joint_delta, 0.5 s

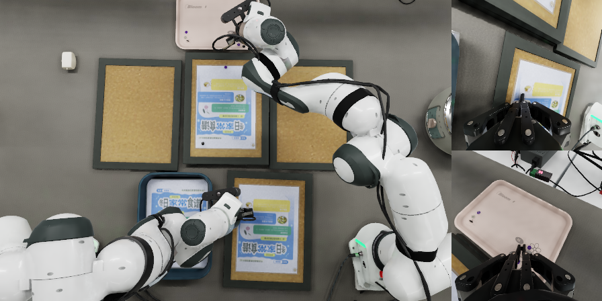R joints 24 69 13 -57 -20 151 9, 745 -48 34, 37 24 -90, 54 -84 0, 9. L joints -76 31 -10 -133 -36 191 -57, 111 -67 26, 8 -42 -90, 17 -89 43, 0. Camera 209 -1 1267, 9 0 -100, 0 -100 0

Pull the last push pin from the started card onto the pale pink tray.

R506525499538500499498516 L500507500502501502500501
